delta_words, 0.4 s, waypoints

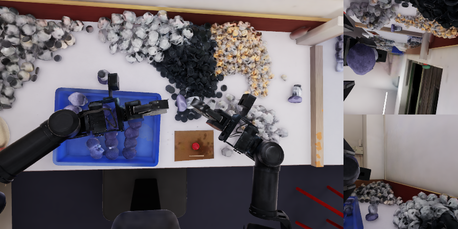R 146 630 20, -84 0 55, 0 100 1, 41. L 57 629 8, 99 1 16, -2 -99 17, 71. Camera 854, 12 99 -2, 99 -12 0

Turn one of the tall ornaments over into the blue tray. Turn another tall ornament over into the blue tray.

R right 0 tipaway 0 close 11 L right 46 up 5 away 13 tipright 1
